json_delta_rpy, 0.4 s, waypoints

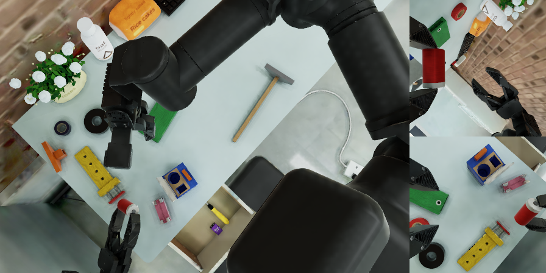R 422 44 221, -3 17 -99, 77 63 8, 52. L 306 199 141, 46 -88 11, -67 -25 70, 61. Camera 199 22 998, 11 -12 -99, -73 -69 0

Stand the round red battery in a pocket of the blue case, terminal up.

{"right": {"position": {"x": -0.6, "y": 0.6, "z": -0.9}, "rotation": {"roll": 0.2, "pitch": 0.3, "yaw": -0.1}, "grip": 0.49}, "left": {"position": {"x": 69.6, "y": -66.5, "z": 13.0}, "rotation": {"roll": -7.1, "pitch": 26.9, "yaw": -3.9}, "grip": 0.18}}
